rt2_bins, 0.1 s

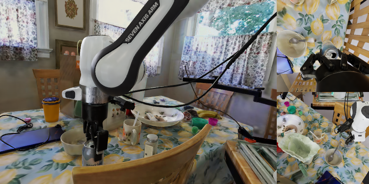R 606 34 102, 0 1 -100, -71 71 0, 67. Camera 414 460 408, 15 -96 -22, -98 -18 8

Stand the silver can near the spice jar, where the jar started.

0 128 128 131 128 128 128 178
